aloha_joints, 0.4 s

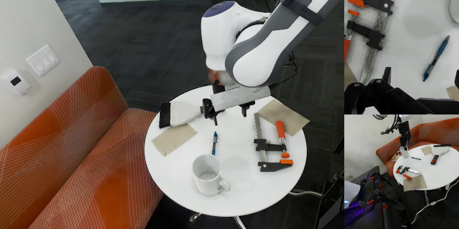R joints 10 25 1 -122 4 143 55, 542 110 165, -8 3 -100, 75 66 -4, 89. Camera 365 530 707, 49 -49 -72, -83 -52 -20
[0.176, 0.437, 0.013, -2.136, 0.075, 2.503, 0.953, 1.00]

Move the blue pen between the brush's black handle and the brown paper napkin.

[0.266, 0.650, -0.042, -1.993, 0.095, 2.621, 1.219, 1.00]
